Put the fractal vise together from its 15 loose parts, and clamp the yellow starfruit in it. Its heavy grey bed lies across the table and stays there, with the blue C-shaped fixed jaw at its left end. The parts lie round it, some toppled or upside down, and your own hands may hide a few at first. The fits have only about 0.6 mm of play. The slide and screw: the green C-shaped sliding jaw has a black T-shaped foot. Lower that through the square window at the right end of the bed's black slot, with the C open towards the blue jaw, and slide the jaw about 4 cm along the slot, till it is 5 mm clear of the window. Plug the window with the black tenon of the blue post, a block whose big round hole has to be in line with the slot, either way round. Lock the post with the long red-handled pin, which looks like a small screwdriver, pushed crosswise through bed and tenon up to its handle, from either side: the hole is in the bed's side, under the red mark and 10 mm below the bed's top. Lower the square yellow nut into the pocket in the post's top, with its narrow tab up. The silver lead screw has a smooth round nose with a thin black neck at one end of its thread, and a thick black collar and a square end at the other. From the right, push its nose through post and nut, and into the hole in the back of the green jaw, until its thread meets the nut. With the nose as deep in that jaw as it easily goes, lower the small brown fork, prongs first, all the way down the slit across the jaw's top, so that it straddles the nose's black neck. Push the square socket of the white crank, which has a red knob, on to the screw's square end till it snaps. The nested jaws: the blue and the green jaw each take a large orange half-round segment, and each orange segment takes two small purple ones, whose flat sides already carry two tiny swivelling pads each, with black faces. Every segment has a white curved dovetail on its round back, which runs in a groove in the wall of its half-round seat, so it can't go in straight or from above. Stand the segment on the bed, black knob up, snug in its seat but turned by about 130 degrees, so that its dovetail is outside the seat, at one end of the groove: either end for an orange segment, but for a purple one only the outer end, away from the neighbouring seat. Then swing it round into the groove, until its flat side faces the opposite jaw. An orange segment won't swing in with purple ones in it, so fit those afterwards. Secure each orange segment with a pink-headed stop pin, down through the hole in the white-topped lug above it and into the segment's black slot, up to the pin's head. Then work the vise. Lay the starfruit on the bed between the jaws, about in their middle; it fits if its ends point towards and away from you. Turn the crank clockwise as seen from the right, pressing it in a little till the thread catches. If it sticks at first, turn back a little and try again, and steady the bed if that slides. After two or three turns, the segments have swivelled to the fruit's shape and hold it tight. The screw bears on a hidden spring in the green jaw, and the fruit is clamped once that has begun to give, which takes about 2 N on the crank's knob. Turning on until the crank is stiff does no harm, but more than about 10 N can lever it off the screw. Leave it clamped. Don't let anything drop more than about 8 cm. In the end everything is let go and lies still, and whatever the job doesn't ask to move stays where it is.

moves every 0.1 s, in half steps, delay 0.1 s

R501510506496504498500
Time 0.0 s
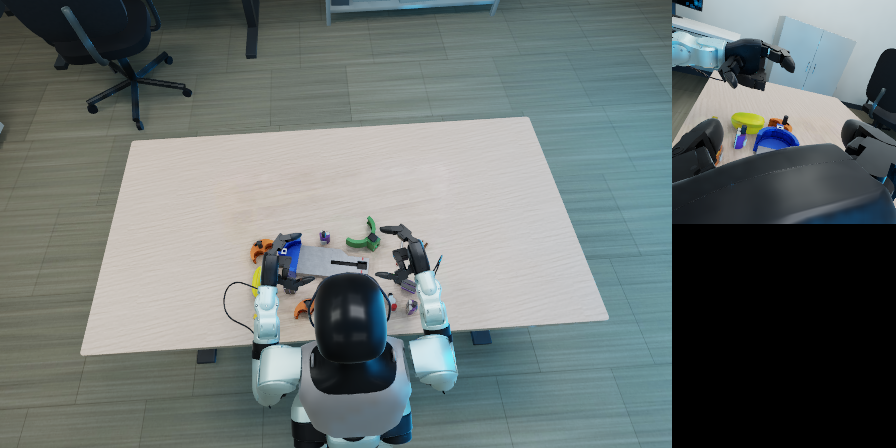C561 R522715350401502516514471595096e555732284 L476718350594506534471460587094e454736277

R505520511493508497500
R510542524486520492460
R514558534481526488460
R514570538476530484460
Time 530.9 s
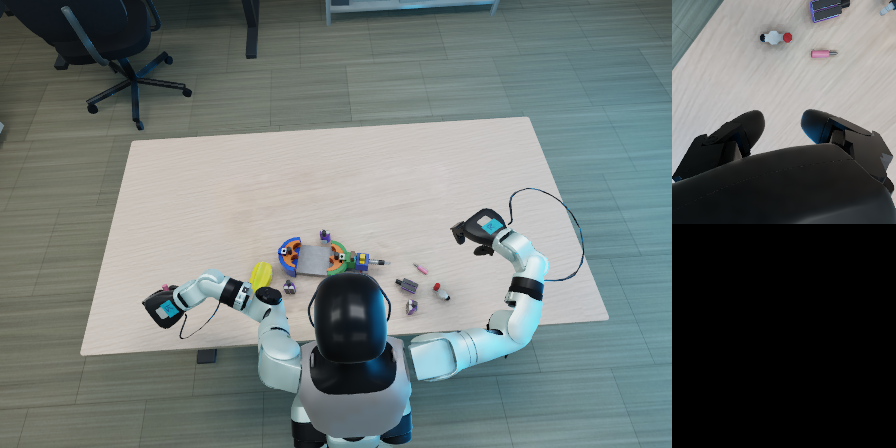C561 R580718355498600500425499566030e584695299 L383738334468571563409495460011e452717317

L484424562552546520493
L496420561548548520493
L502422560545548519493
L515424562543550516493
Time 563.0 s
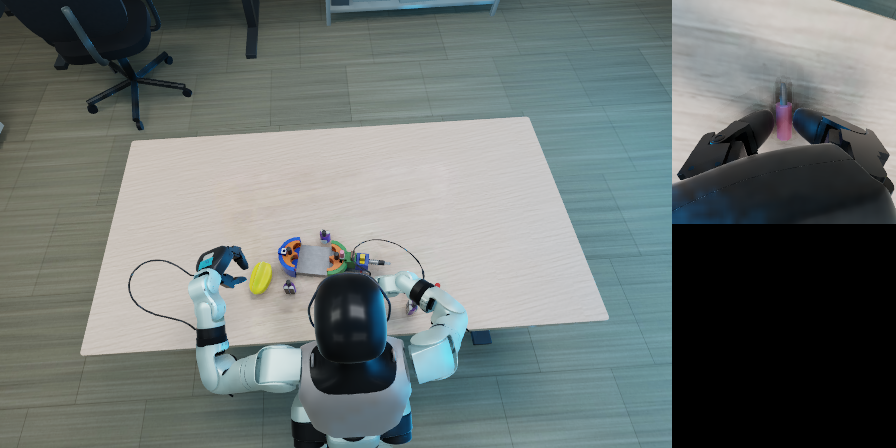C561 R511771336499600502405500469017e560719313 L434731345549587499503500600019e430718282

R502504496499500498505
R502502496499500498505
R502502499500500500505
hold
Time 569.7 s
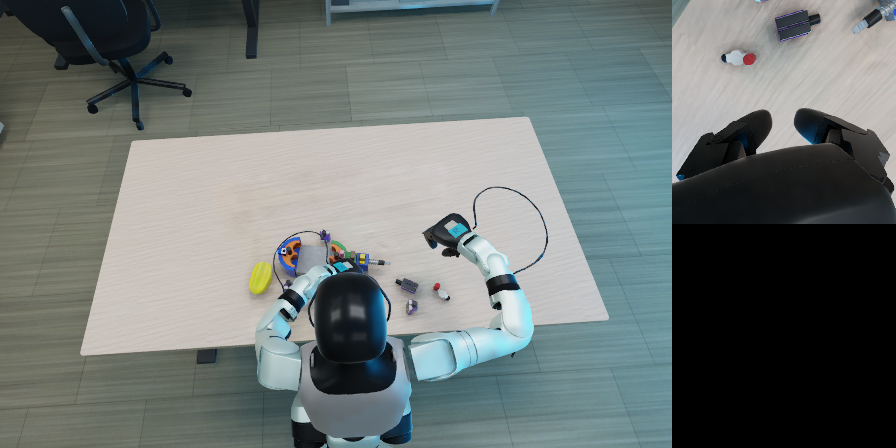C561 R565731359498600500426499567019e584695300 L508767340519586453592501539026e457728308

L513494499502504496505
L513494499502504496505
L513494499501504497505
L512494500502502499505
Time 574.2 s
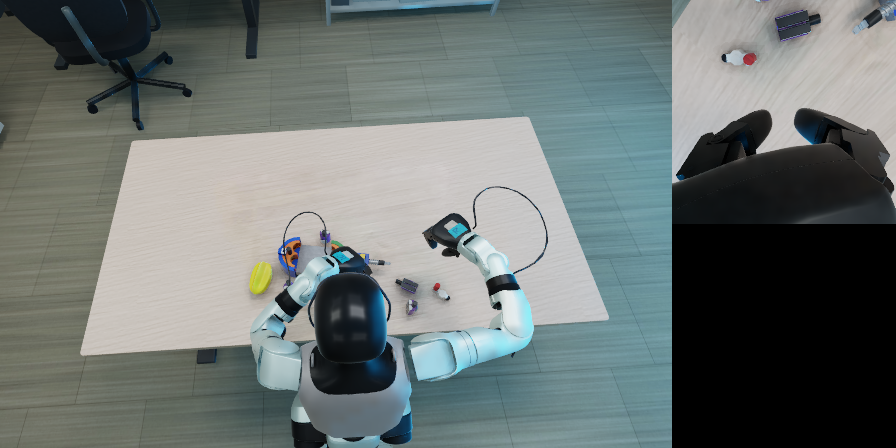C561 R565731359499600500426499567019e584695300 L505742339511593464588508548012e453726308

L453476538526476531492
L452486537526478531492
L452490537527478533492
L450490538527478533492
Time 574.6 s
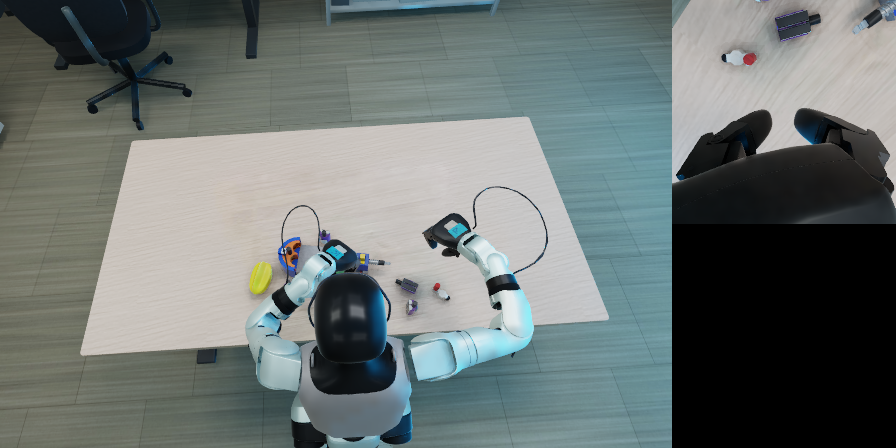C561 R565731359499600500426499567019e584695300 L497739344497597477579516559012e451724310

L450490540530476533492
L449490539530476533492
L449490539530478533492
L449490539530478533492
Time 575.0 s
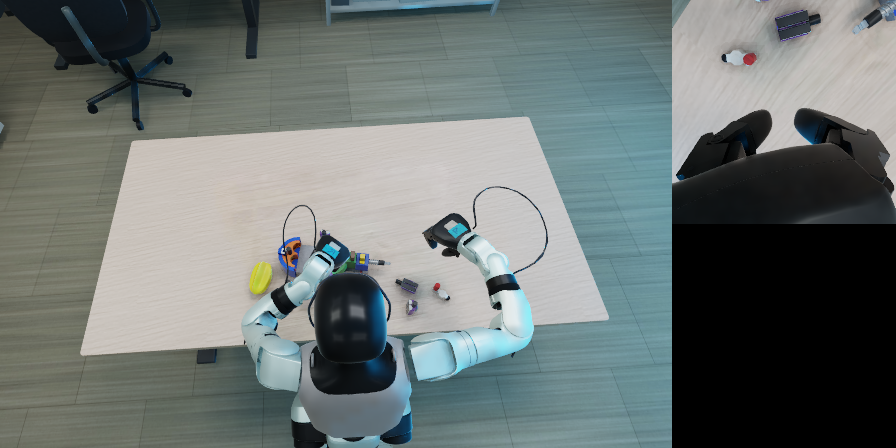C561 R565731359499600500426499567019e584695300 L489739350479597491567521571012e449722311

L448492542530476533492
L446492543528474534492
L445490541529476536492
L445488541531476535492
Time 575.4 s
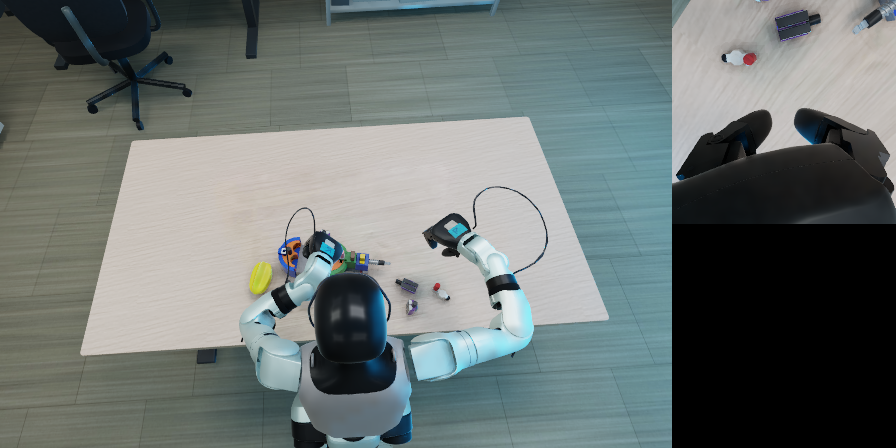C561 R565731359499600500426499567019e584695300 L481739355461592501554522581012e448721311

L445488541531476535492
L445488541531476535492
L445488541531476535492
L445488541531476535492
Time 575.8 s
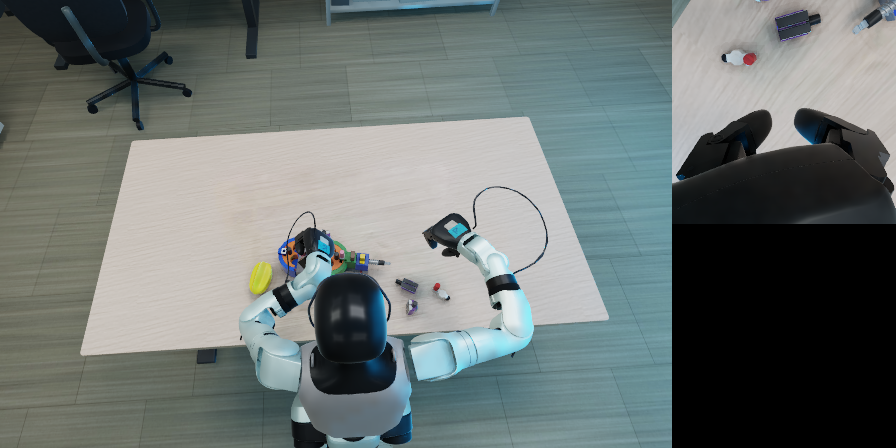C561 R565731359499600500426499567019e584695300 L472739361442581508539519590012e448720312

L448488542531478535492
L450488540531478535492e505482520
L455488537529480532492e506480522
L461490529522484524492
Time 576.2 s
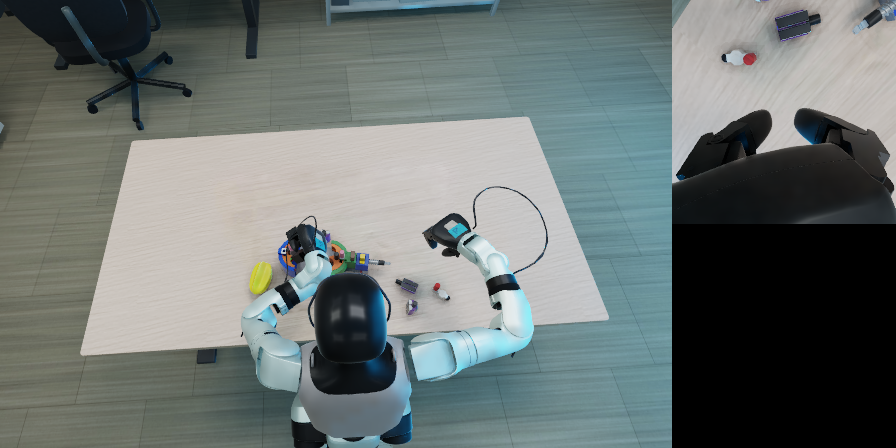C561 R565731359499600500426499567019e584695300 L464739366426566511524512596012e450720313

L468498520516488518492
L477496519517492516492
L479494520516492514492e509488515
L479494520515492512492e511484517
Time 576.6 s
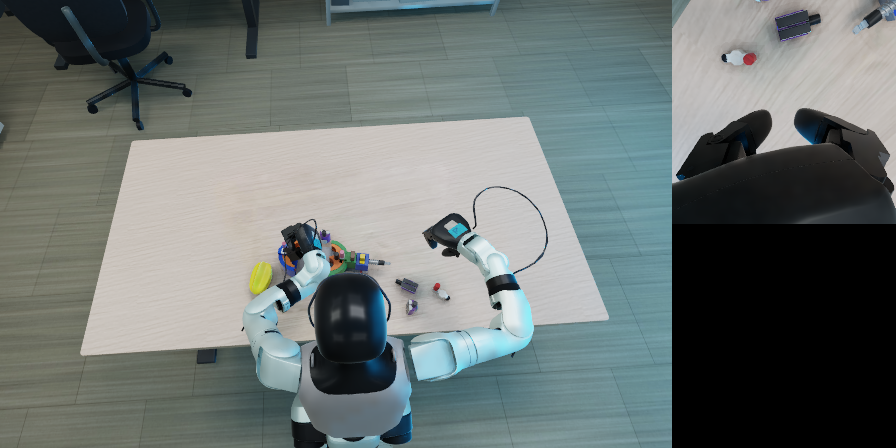C561 R565731359499600500426499567019e584695300 L459741369418556511517506598012e451719315

L483496515511492510492
L484502512509492506492
L488502512509494506492
L488500512509496506492
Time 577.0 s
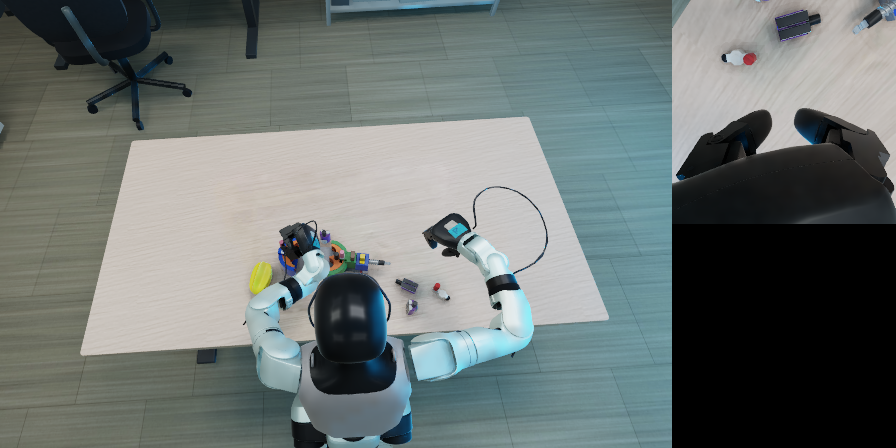C561 R565731359499600500426499567019e584695300 L457742371415552510513503599012e453718317

L489496509508498505492e505488511
L491490508507498503492e500486512
L494492506
L490494504
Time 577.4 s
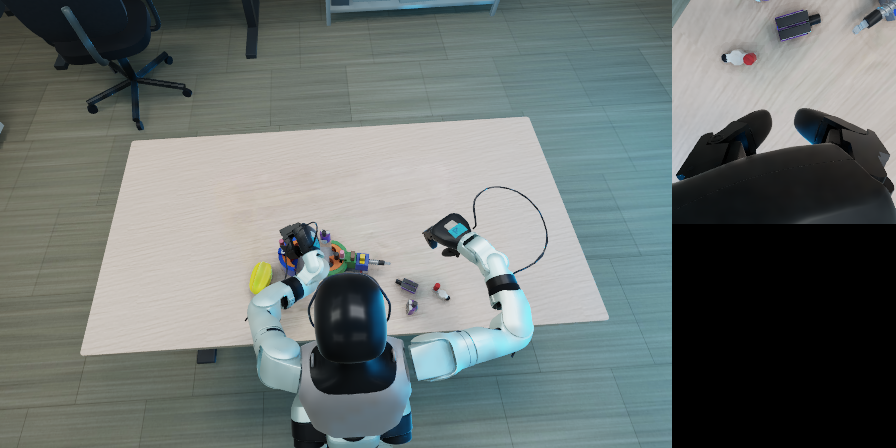C561 R565731359499600500426499567019e584695300 L457742371414550511514501599012e454717317

L494490506
L494490506
L496490505
L498494504
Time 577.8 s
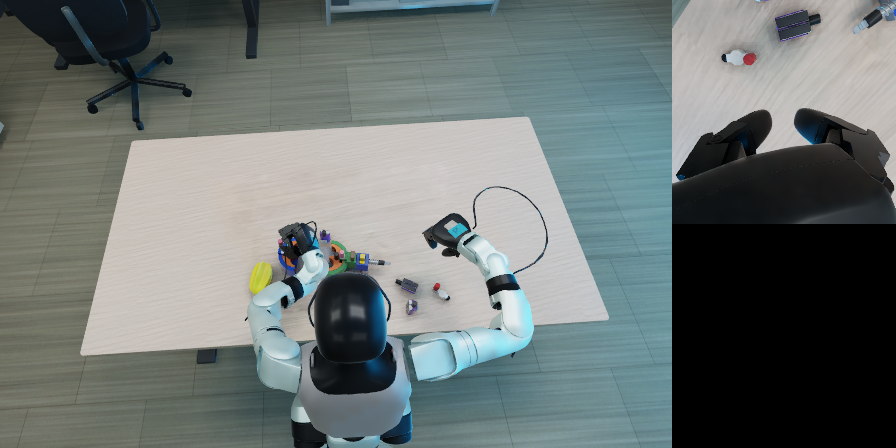C561 R565731359499600500426499567019e584695300 L456742372414549510512500599012e454717318

L498496504
hold
hold
hold
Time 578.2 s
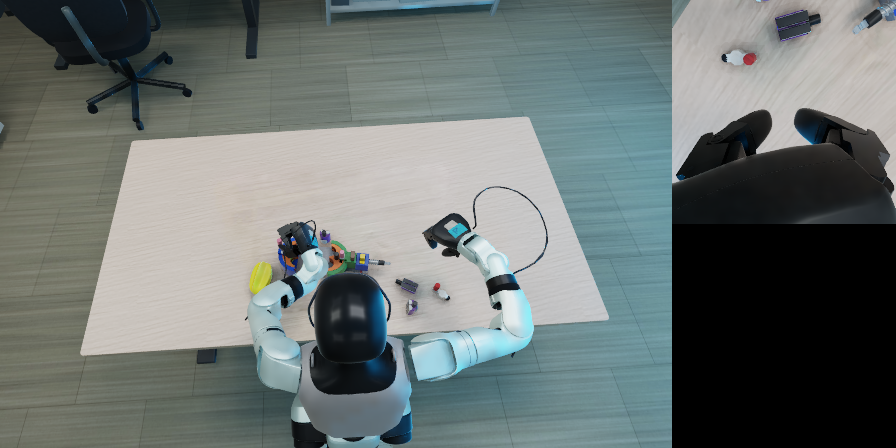C561 R565731359499600500426499567019e584695300 L455742372414549510511500599012e454717318

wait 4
L502506499
L502512499
L499516498
L496520498
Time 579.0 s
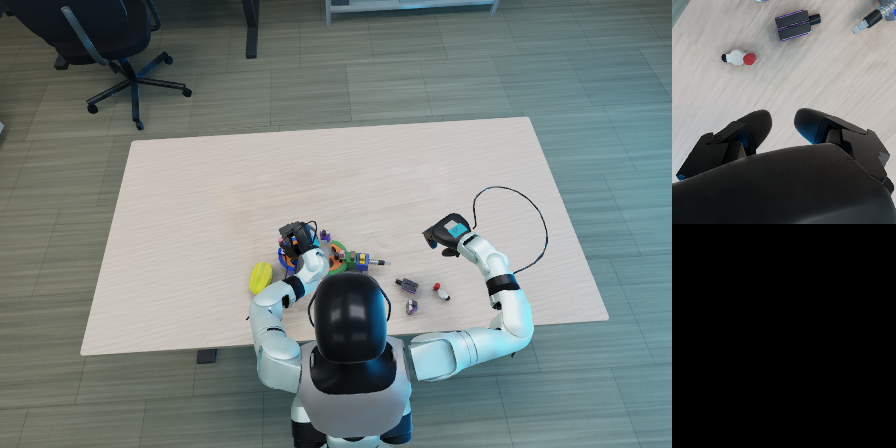C561 R565731359499600500426499567019e584695300 L456742372414549511512499599012e455717318

L496518498e508496505
L498520497e510494508
L497522495
L495520496
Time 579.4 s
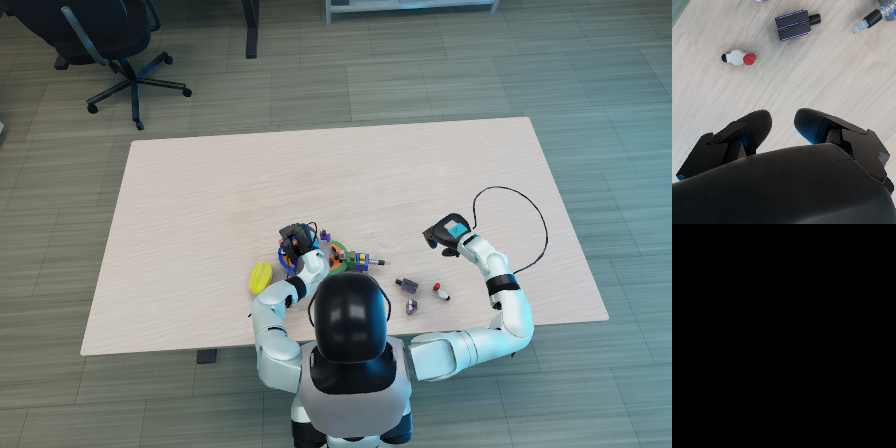C561 R565731359499600500426499567019e584695300 L456745372414550511512499599012e457717319

L496512498
L495514496
L498514497
L498518497
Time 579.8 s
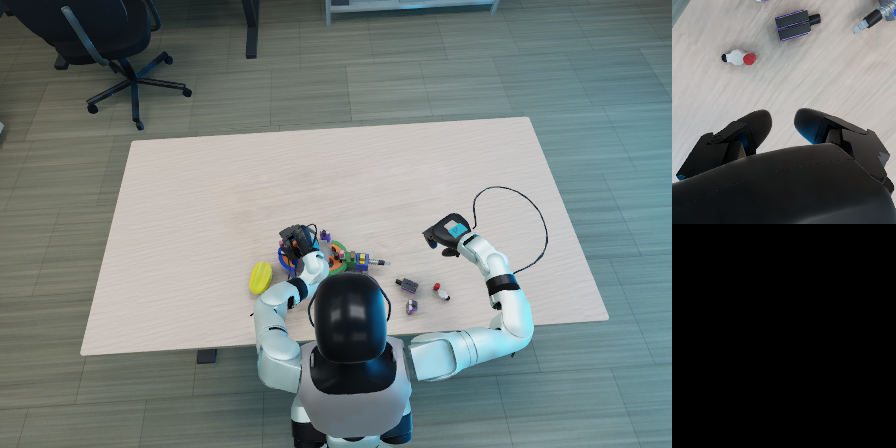C561 R565731359499600500426499567019e584695300 L456746372414550511512499599012e458718318

L496518498
L495516496e507502500
L495514496
L495514496
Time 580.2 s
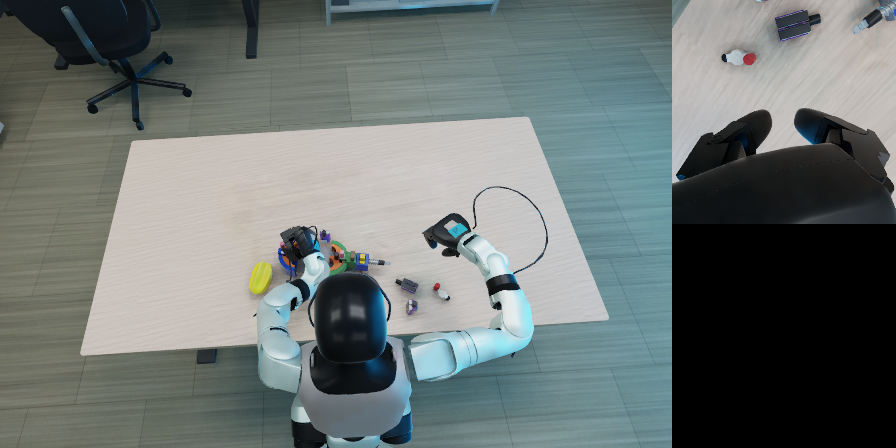C561 R565731359499600500426499567019e584695300 L456748372414550511512498599012e460719318

L497512495
L497512495
L497514495
L498516497
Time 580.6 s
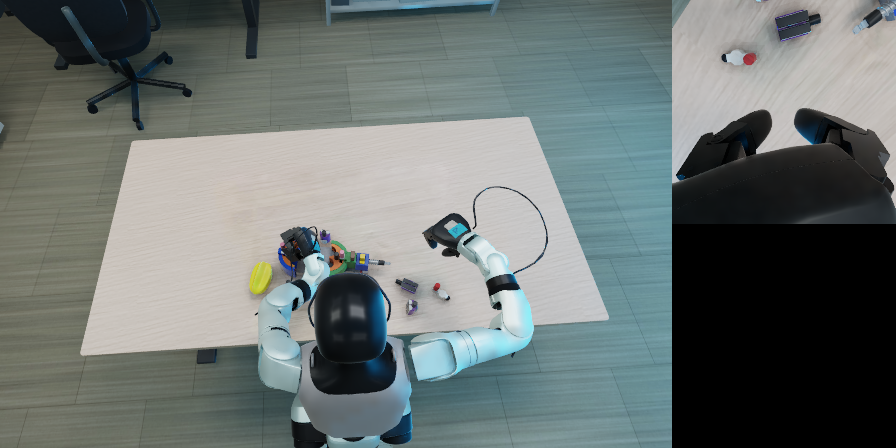C561 R565731359499600500426499567019e584695300 L456750372414550512512498599012e461719318

L497514495
L497510495
L497508495
L497506495
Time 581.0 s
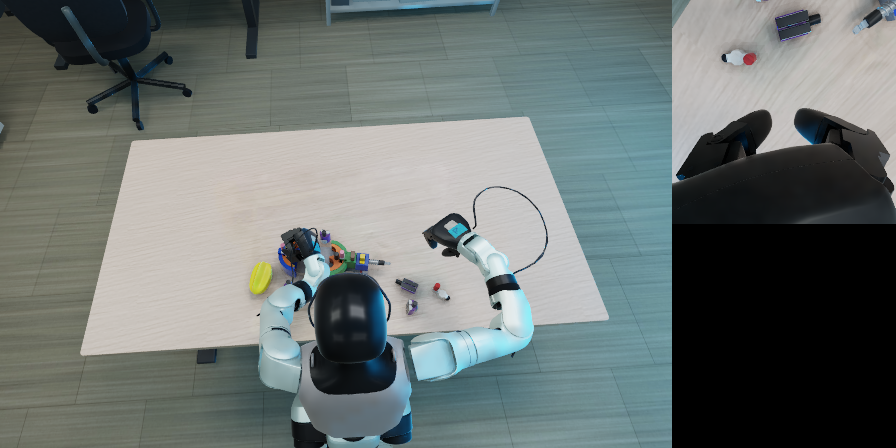C561 R565731359499600500426499567019e584695300 L456751372414550511512498599012e462720317

L498506497
L498506497
L496506498
L498504497
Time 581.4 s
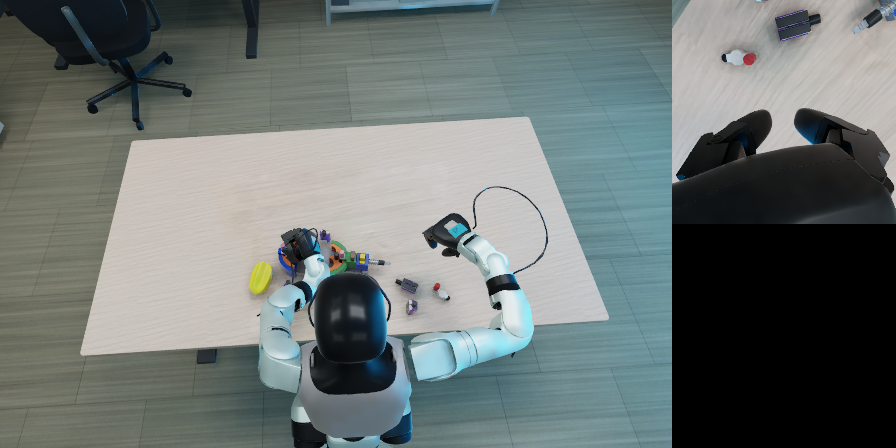C561 R565731359499600500426499567019e584695300 L456751372414550512513498599012e462720317

hold
hold
L500500500500500500492
hold
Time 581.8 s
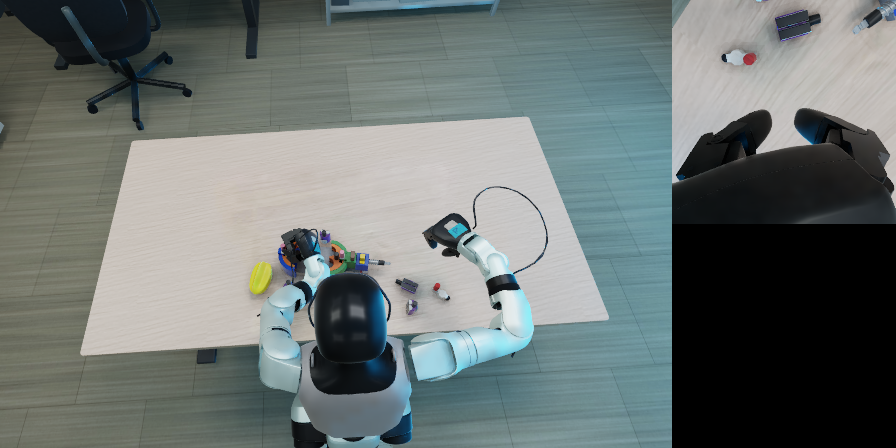C561 R565731359499600500426499567019e584695300 L457751372414549512513498599012e462721317

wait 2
L500500500500500500517
L500500500500500500517
L500500500500500500513
L502496503503502501509
L502496503503502501507
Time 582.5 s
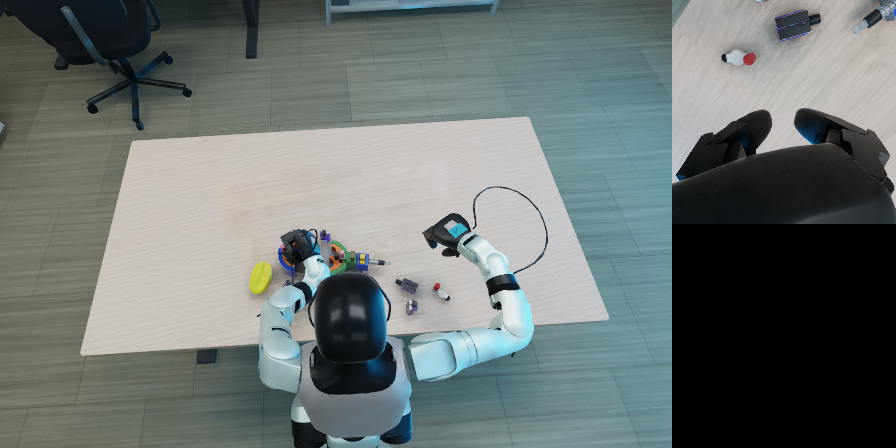C561 R565731359499600500426499567019e584695300 L456752372414550510512500599016e462721317

L502496503503502501507
L504496502502502499506
L502498503500502500506
L501498502500500500505
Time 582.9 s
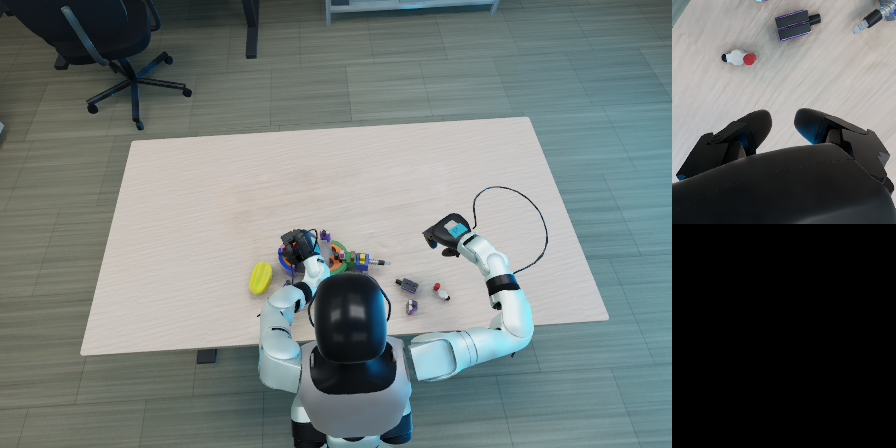C561 R565731359499600500426499567019e584695300 L456752372414550511512499599018e462721317

L501498502500500500505
L501498502500500500505
L503498501500500500505
L500498500500500500505
L500500500500500500505
L500500500500500500505
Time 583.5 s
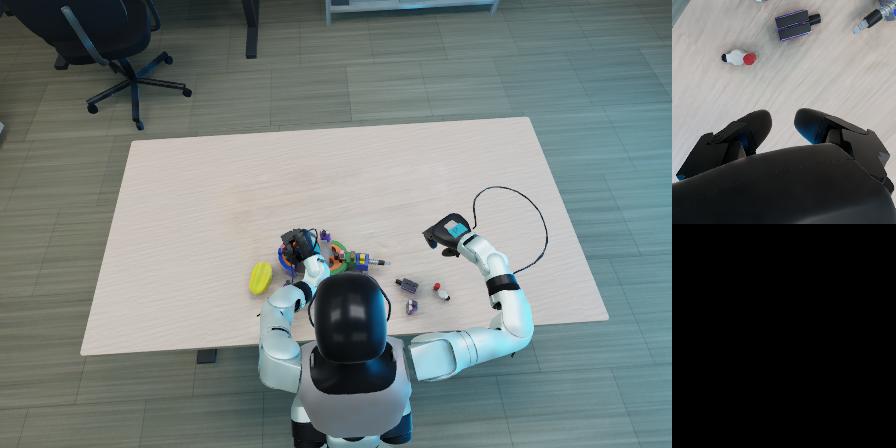C561 R565731359499600500426499567019e584695300 L456751372414550511512499599018e462721317

L500500500500500500505
L500500500500500500505
L506496499500500500505
L511494498500500500505
L525486499500502500505
L533480496500502500505
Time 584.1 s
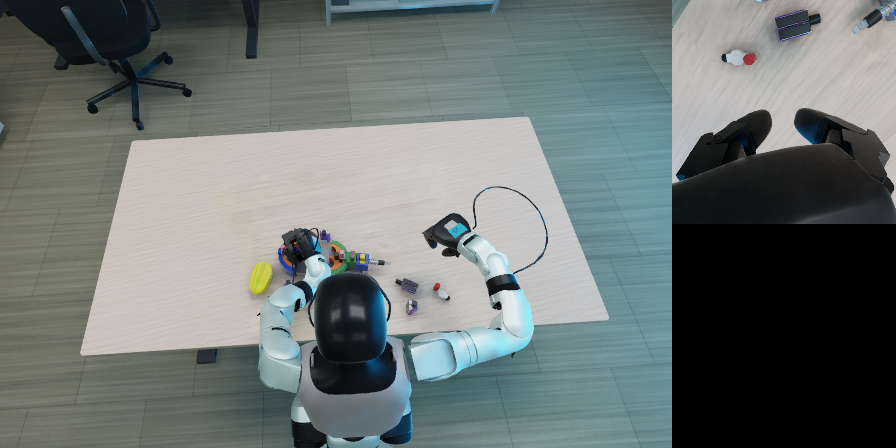C561 R565731359499600500426499567019e584695300 L457750372414550511512499599018e462720318

L543476501497510495514
L546476507494518490514
L544480515489526483512
L542486519487530480509
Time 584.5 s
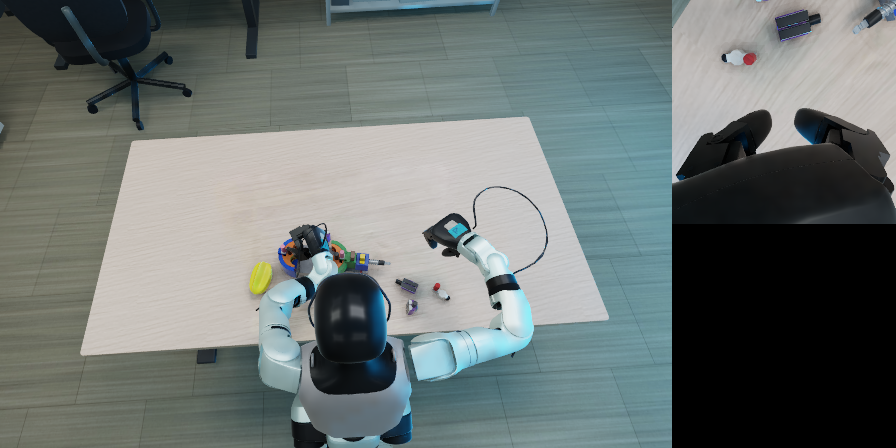C561 R565731359499600500426499567019e584695300 L464746373416553516519500598024e461717320

L543492520485532476507
L544494522487532475506
L546496525487534475506
L546496525486534473506
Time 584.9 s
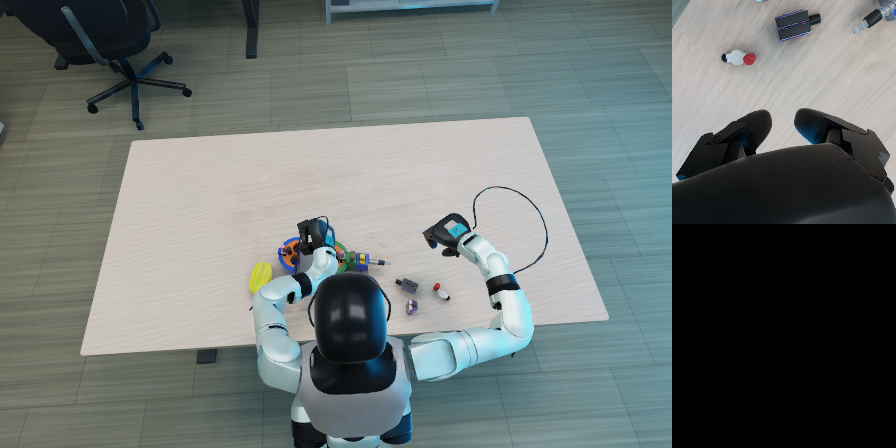C561 R565731359499600500426499567019e584695300 L471744377428563527538504593026e458714321

L544498525486534473505
L544500525487532475505
L545506524487532475505
L544508525487530475505
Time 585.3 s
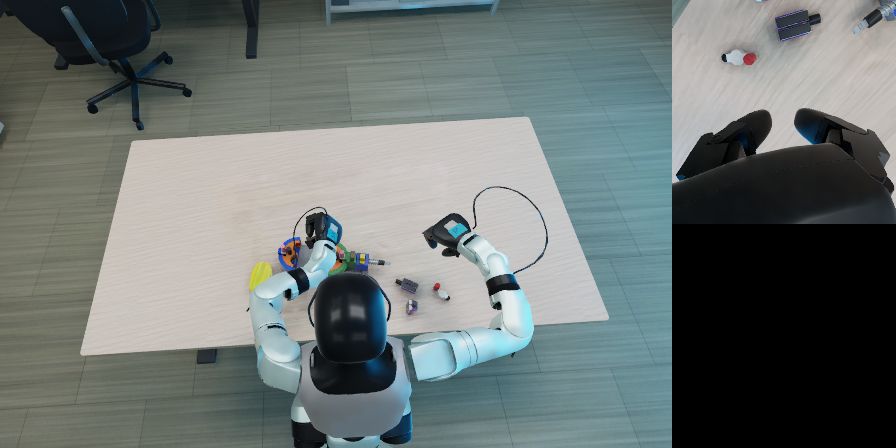C561 R565731359499600500426499567019e584695300 L479745381443574535556504583027e456712322

L529506517490522480505
L526508515492518484505
L522510512494514487505
L519512512494512487505
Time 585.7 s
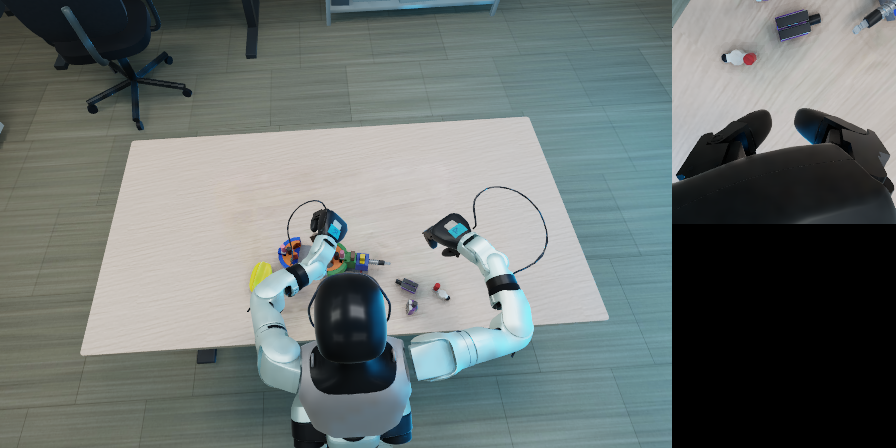C561 R565731359499600500426499567019e584695300 L484747384455581537568503574027e457712322

L518510510497510488505
L514506508498508489505
L511506507497506492505
L510510505497506492505
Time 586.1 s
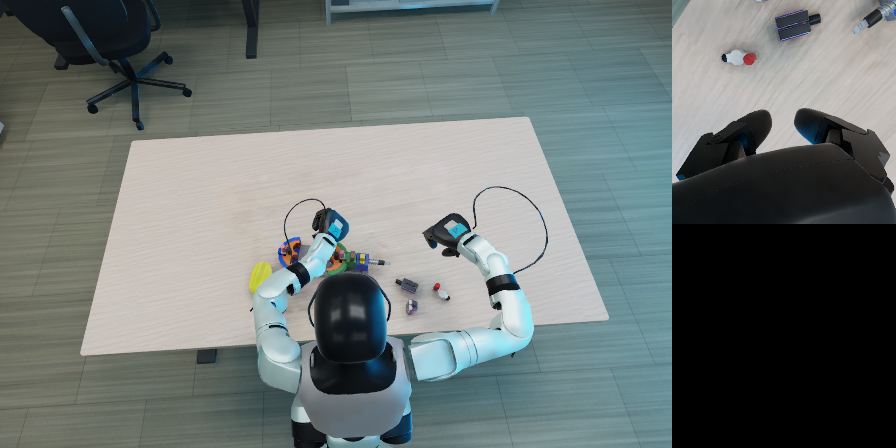C561 R565731359499600500426499567019e584695300 L486749385461584539572502569027e458712322

L510512505496504490505
L509508506497504492505
L507506503497502492505
L506502501499500494505
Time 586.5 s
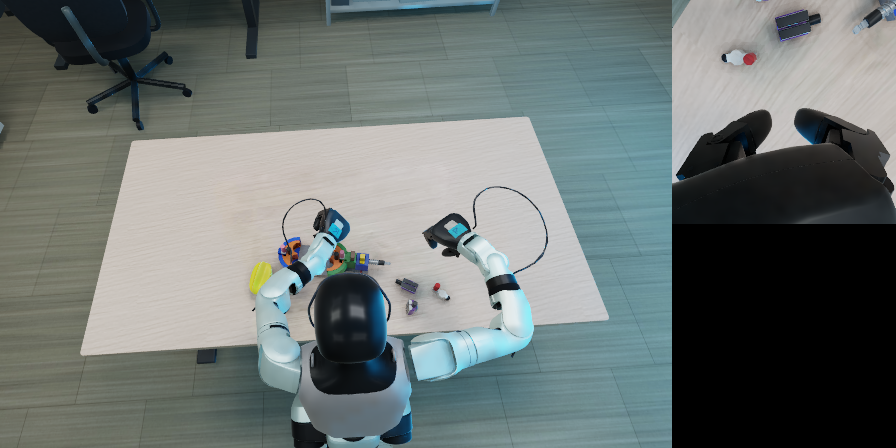C561 R565731359499600500426499567019e584695300 L487752386464585539574501567027e460712323

L506498501500500496505
L504498500500500496505
L503498501500500496505
L504496500500500496505
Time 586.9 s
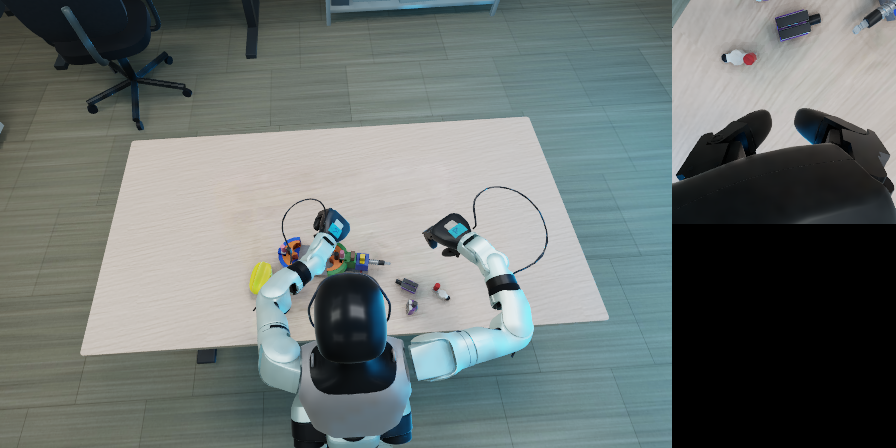C561 R565731359499600500426499567019e584695300 L487752386465585539575501566027e460713323

L502498499498498497505
L502498499499498498505
L498500501500498500505
L498500501500500500505
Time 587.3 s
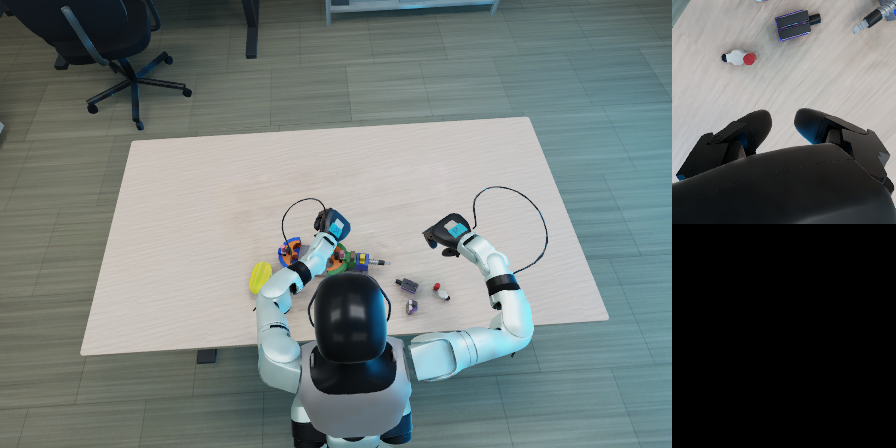C561 R565731359499600500426499567019e584695300 L488752386466586538575500567027e460713323

L498500501500500500505
L500500500500500500505
L500500500500500500505
L498502501500500500505
L497506502500498500505
L495516503502498499505
L495522503501496497505
L495518503499498498505
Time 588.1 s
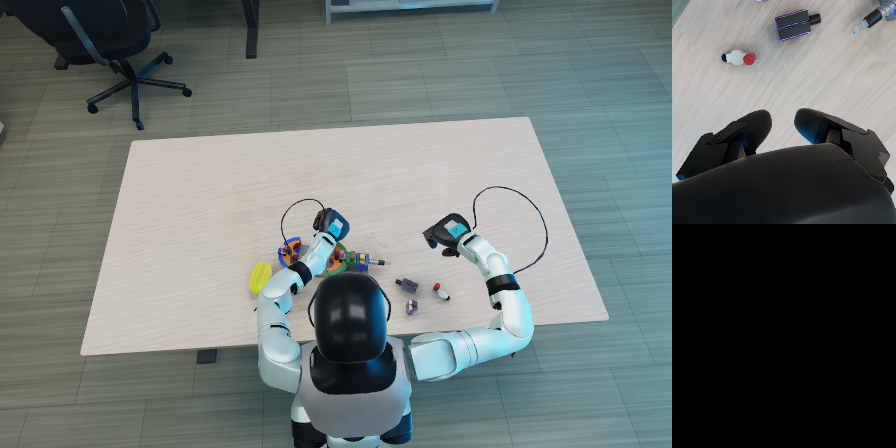C561 R565731359499600500426499567019e584695300 L487753387466586539574499567027e461713322

L493516504500498500505
L495516503498500501505
L495518503500500500505
L494516501498500501505
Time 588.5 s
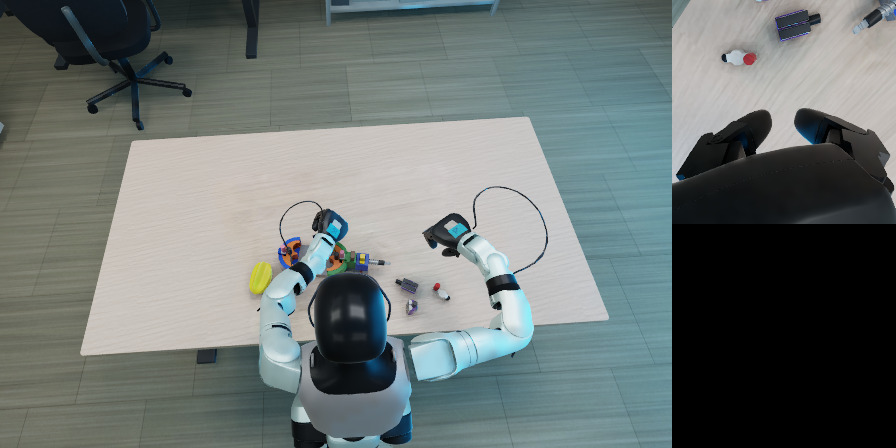C561 R565731359499600500426499567019e584695300 L486755388466586538573498568027e463714322

L497514502500500500505
L498516501498500501505
L498512501497500499505
L497510499498500501505
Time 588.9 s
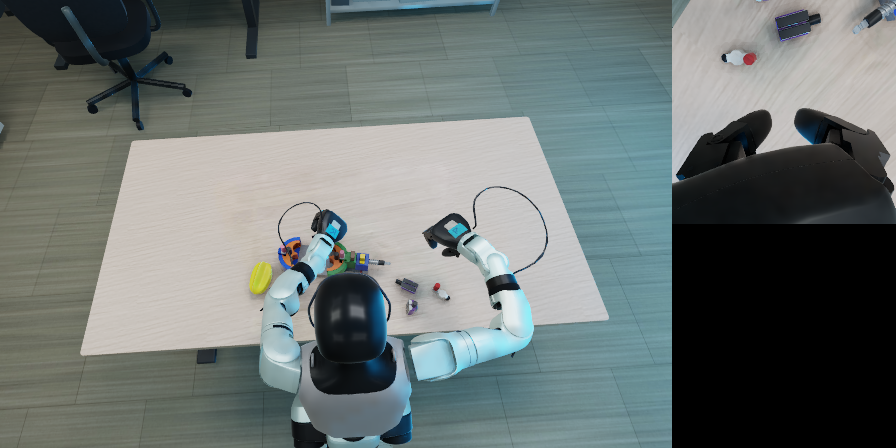C561 R565731359499600500426499567019e584695300 L486757388466586538573498569027e465714322

L500504500500502500471
L502502499500502500471
L502502499500502500481
L502502499498500501492
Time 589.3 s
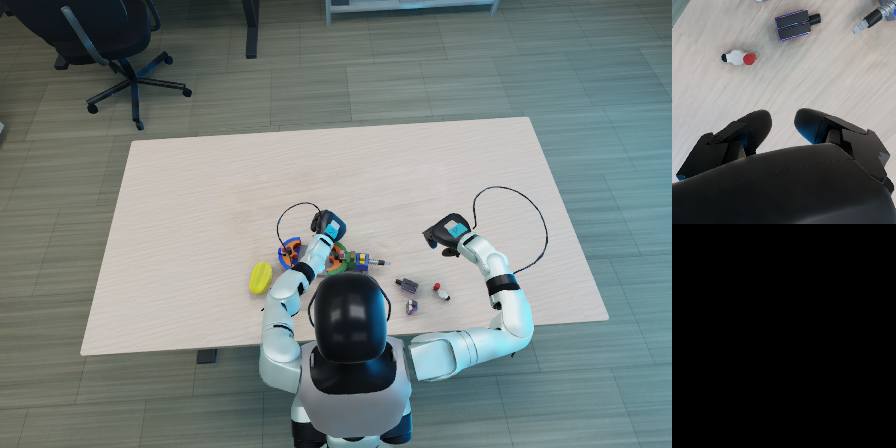C561 R565731359499600500426499567019e584695300 L485758389466586538573498569012e465714322

L502502499498500501492
L501502497498500501492
hold
hold
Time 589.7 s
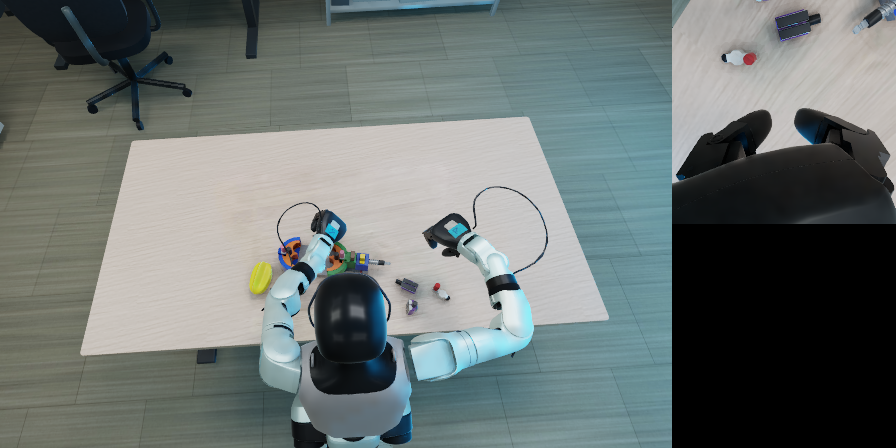C561 R565731359499600500426499567019e584695300 L485758389466586538573498569012e465714322

hold
hold
L497494499
L497486499
L498454501
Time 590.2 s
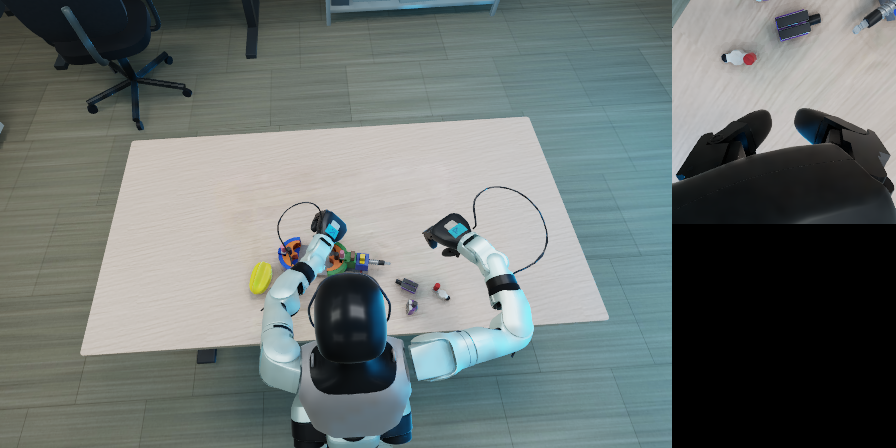C561 R565731359499600500426499567019e584695300 L485758388466586537573500569012e464714322

L501424502
L506394501506504499492
L514382496505508497492
L513390487504516495492
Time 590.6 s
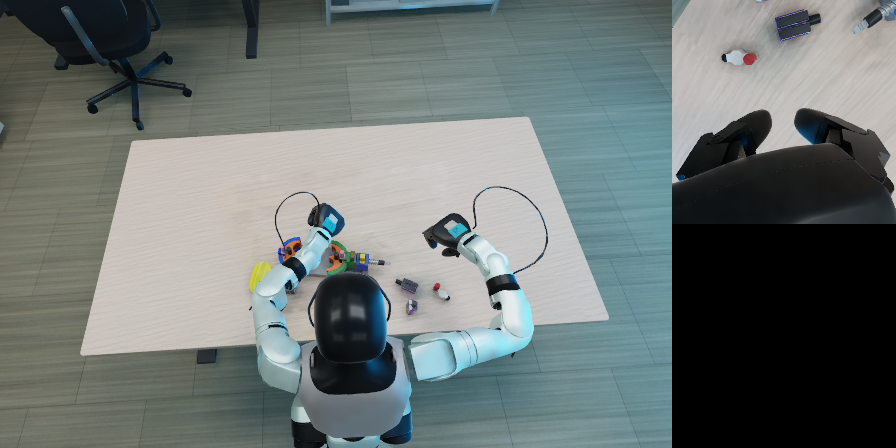C561 R565731359499600500426499567019e584695300 L484746388464586536573501569012e457709323

L511404477502524496492
L512434467502534496492
L515454463502540496492
L515472460501544494492
